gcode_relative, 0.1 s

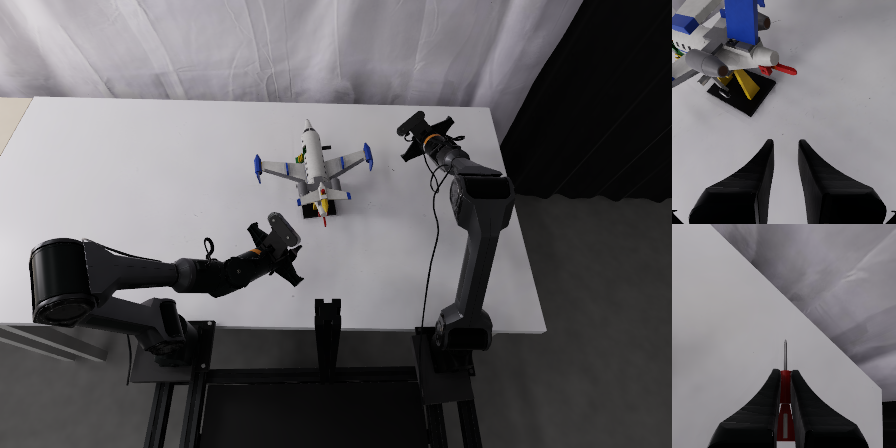R 587 -274 93, 83 9 -56, 43 -74 51, 9. L 202 59 123, 62 -44 -64, -71 -66 -23, 20. Camera -191 -29 918, 49 -1 -87, 2 -100 2

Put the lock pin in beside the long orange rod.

T1 G91 G1 X-13.1 Y0.8 Z2.1 A-2.1 B-0.8 C3.4 S0.0
T2 G91 G1 X-1.7 Y2.3 Z-1.0 A3.1 B-2.1 C-2.0 S20.8
